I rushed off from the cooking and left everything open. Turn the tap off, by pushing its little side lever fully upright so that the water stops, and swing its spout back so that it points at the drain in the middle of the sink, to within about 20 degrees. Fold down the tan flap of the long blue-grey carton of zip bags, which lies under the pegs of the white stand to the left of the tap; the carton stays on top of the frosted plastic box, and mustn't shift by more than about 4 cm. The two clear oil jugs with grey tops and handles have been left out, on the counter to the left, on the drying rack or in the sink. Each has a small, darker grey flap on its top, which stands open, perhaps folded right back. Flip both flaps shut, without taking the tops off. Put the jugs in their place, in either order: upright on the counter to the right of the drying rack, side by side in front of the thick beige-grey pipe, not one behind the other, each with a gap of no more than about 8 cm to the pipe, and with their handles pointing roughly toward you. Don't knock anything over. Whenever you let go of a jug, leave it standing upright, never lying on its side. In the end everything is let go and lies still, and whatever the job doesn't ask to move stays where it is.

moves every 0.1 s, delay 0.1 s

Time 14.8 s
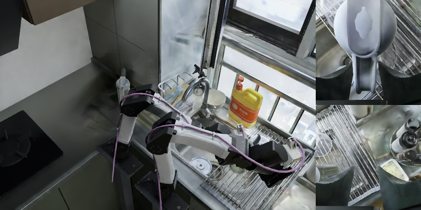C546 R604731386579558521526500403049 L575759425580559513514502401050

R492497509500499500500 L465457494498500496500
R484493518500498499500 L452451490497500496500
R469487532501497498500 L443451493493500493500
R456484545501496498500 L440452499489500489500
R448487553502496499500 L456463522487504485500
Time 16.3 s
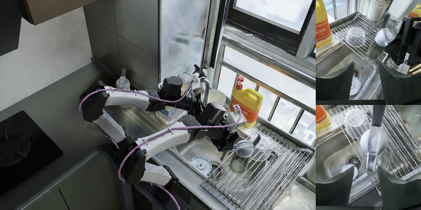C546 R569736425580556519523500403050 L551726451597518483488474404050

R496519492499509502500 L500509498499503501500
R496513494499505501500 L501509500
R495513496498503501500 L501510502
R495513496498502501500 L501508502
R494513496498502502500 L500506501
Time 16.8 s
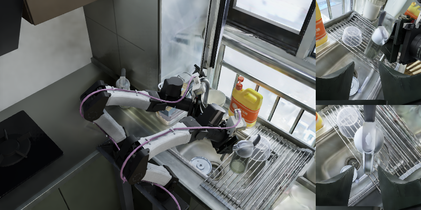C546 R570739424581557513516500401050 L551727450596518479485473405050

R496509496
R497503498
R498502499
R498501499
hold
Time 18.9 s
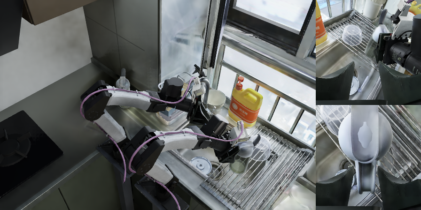C546 R575756424581558508511499401050 L551728450596519479485473405050

R502502500
hold
hold
hold
hold
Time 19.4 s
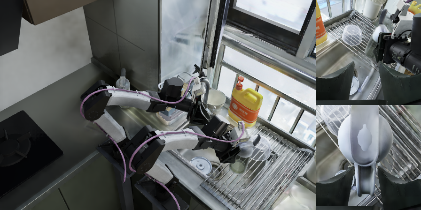C546 R576756424581558509512499401050 L551728450596519479485473405050

hold
hold
R500500500500500500460 L500500500500500500460
R500499500500500500460 L500500500500500500460
R500499500500500500468 L500500500500500500468
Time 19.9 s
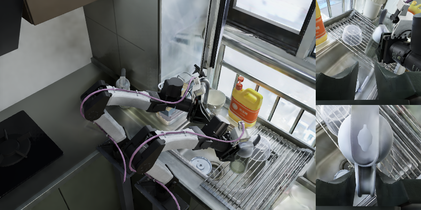C546 R576756424581558509512499401026 L551728450596519479485473405021

R500499500500500500483 L500500500500500500489
R500499500500500500483
R500499500500500500483
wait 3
L500500500
hold
hold
R500487500
R500475499500499499490
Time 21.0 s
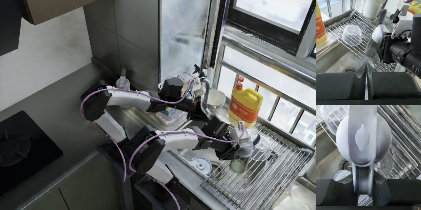C546 R576756424580559509512499401018 L551728450596519479485473405000

R502461493501491498490
R506448487503484495490
R510445485504477491490
R513443490506471487490
R512448493506467486490
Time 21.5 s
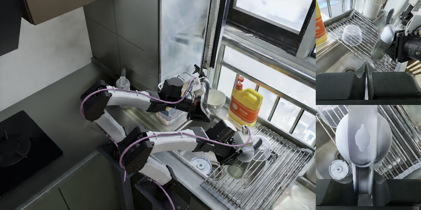C546 R574752414573566515521499402018 L551728450596519479485473405000

R509455494505464487490
R507457495505461487490 L510494493493502500500
R508456495505458486490 L520488485487503500500
R510456496505458485490 L534478472476505502500
R512456497505459482490 L545462461468507500500
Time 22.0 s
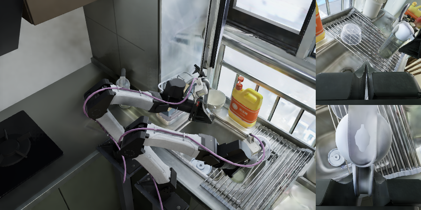C546 R573746402562567541550507414018 L554730449595519478485466407000

R513456498505462480490 L552452455463507500500
R514458497506465479490 L553453453459507504500
R515461496505468478490 L553455452457507507500
R517464495505471478490 L554454453456506508500
R518467496505476478490 L548456458460505509500
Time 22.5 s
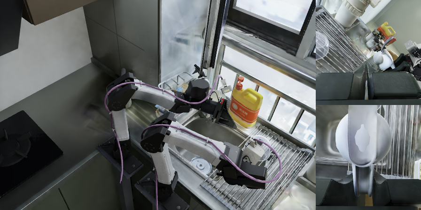C546 R572741396541564565577514438018 L576718432592509462479430432000

R519470497505480478490 L542459462464504510500
R517472499505484480490 L533464471471502508500
R516474500505486483490 L526470476476501507500
R516476502505491484490 L516479485484501505500
R515479504506495486490 L509485490490500503500
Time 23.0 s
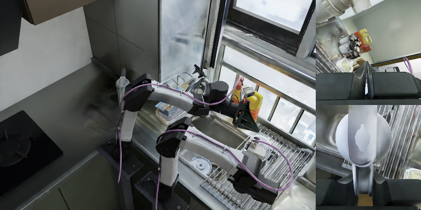C546 R573738392530560574590508457018 L591708421590503456485408463000

R513480506506498488490 L505487494494500501500
R512480507507499490490 L504487494497500500500
R511480508508500491490 L499488485
R511480508508501492490 L495488476
R509482508508501493490 L490491469
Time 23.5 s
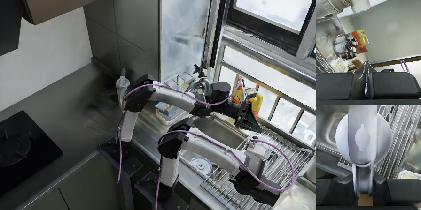C546 R575736392531559575592502460018 L592707419590503456488406468000

R507486507507501495490 L487491470
R504490506505501497490 L484492473
R503494504503500498490 L482489475
R501497503 L482487476499499497500
R501498502 L482488475
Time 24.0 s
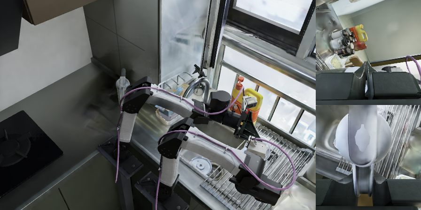C546 R577733393534554577592500460018 L589708408590504457489406468000

R501498502 L481492473
R501498502 L480494469499503499500
R501498502 L484496478
R500500501 L490496492
L493495500
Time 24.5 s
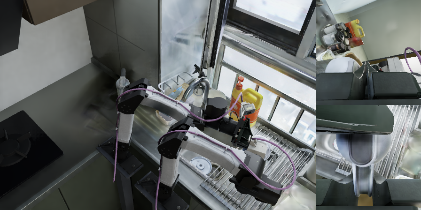C546 R577732393534553578591500460018 L585707398589503455487406469000

L494495501
L494495500
L494494500
L495494500
L496494499
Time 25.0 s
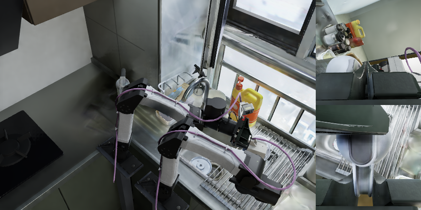C546 R577732393534552578591500460018 L585707399590503456488406469000

L497495498
L498497498
L499499499
hold
hold
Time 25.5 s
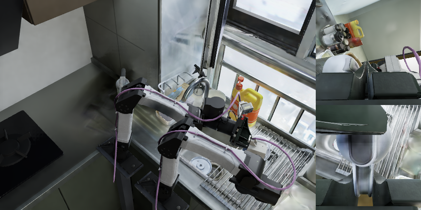C546 R577732393534552578591500460018 L584706399590502456487406469000

L488494506
L476489512
L458483525502498499500
L447482533504496498500
R512500496500503500490 L443496546510489498500
R524500492500505500490 L444510552516484497500
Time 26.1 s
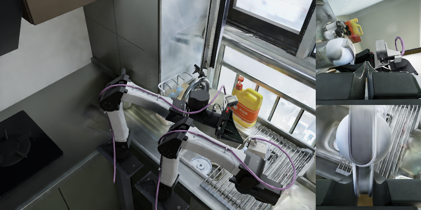C546 R577732393535552578591500459018 L568701405591502459488406467000

R544499487500510501490 L446523556520480499500
R557499484500514503490 L450528560523477501500
R564500483502518505490 L451527562524475503500
R566503482503522507490 L451525563524474504500
R567508481504525509490 L450525564524474506500
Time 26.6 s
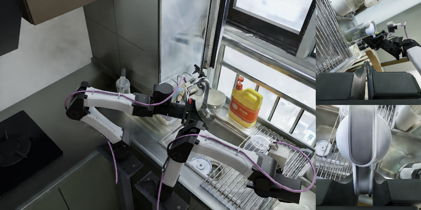C546 R599733387547552571585493448018 L541708425598510483499416446000

R567512481504528509490 L449526564524474508500
R567517480504532509490 L449526563523474511500
R567521479504535509490 L448525562522474513500
R564522478504536508490 L447525562520474516500
R562522477503536507490 L445523560518475517500
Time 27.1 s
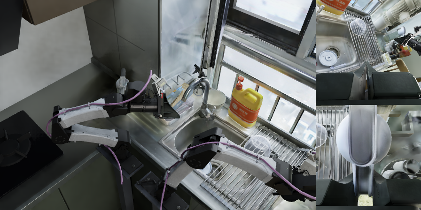C546 R628740381566552554565497424018 L516718449595523522532434432000

R556519476501534505490 L451517550515480516500
R553514476499532503490 L459509538513486513500
R540512480498525501490 L465504528511492512500
R531511483497518498490 L467502524510494512500
R520511486497513497490 L466502524509495514500
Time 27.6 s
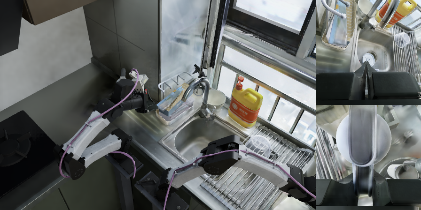C546 R646753378574557535540505408018 L494729471571537559570453446000

R516510487496510496490 L465502526508495515500
R510512489496508497490 L458506535506491518500
R505519491497506499490 L452510543504488521500
R502519492497506501490 L448512545502486522500
R502515493497506501490 L446512547501484522500
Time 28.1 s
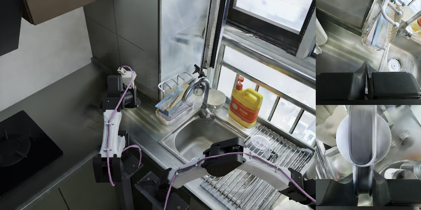C546 R650758376578555531535503406018 L474735486545548576589472465000

R503507492497506500490 L449513543499483520500
R503505492497506500490 L453515536496482518500
R503505492497506500490 L457516530495483516500
R503505492496506500490 L458516527494483514500
R502505492497505500490 L469513517495487510500
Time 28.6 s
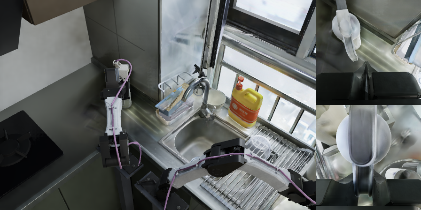C546 R650759376578555530534503406018 L458739502517554582598493484000

R500505493497504501490 L480509508496492506500
R499505494498503501490 L488504503498496504500
R499505494498503501490 L492503503498497502500
R498504495 L493503503498498502500
R498504496 L494503503
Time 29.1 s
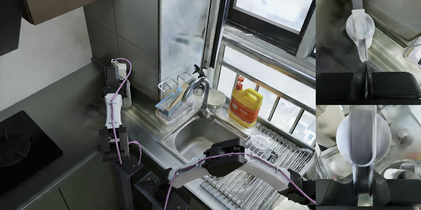C546 R651759376579555528532501405018 L453741504507557582600499492000

R498504496 L495502502
R498504496 L497500502
R498504497 L499498501
R498504498 L500497501
R498504498 L500497501
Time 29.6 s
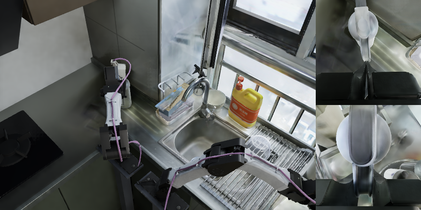C546 R651759376579555527532501405018 L451742504506559581600500493000

R498503498 L500497501
R498504499 L500497501
R498503499 L500497501
R498503499 L500497501
R498503498 L500497501
R498503498 L500497501
R498503499 L500497501
R498503499
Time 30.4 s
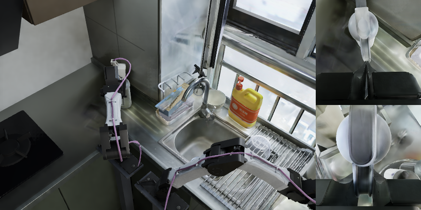C546 R651759376579555526531500405018 L451742505506559581600500493000

R499503499
R499503499
R499503499
R499502499
R499502499
R499502499
R499502499500500501533 L501500500500500500540
R499502499500500501533 L501500500500500500540
R501500500501499500526 L500500500500500500536
R502498500 L500500500500500500511
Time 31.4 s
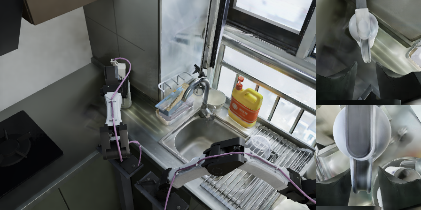C546 R650760375578557525531500405049 L451742505506558581600500493041

R502498501 L501500500500500500506
R502498501
R502498501
R502498500
R502498500
R502498500
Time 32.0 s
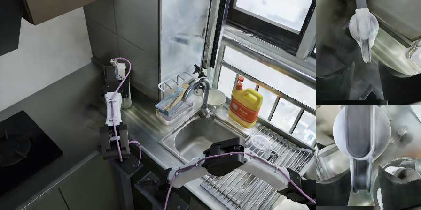C546 R650760375578556526531500405050 L451742505505558581600500493049

R497493498 L499509505500497500500
R491487496 L498518510500494499500
R485481494 L499532513498494499500
R479476492 L500548510493495498500
R472470491 L501553509492497498500
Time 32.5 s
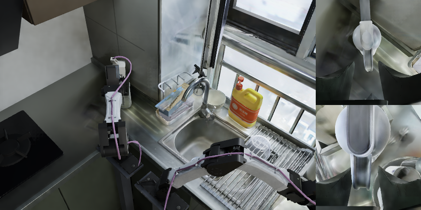C546 R649759375578556528532502405050 L450742511502553585600501497049

R470466493 L502551509493498499500
R465463499497500498500 L503545506494499499500
R462460505497499497500 L503541502493499499500
R454454516497499496500 L503531496494500499500
R448449525496499495500 L503523493495500499500
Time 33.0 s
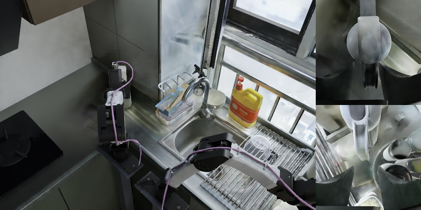C546 R635752371576560525528505404050 L450755518500556583600501500049

R444448532496499495500 L503518491495500499500
R444450534496500495500 L503517491496500499500
R451459534497500495500 L503517491496500499500
R457466533497499496500 L504516491496500499500
R466474527498499497500 L503512493496501499500
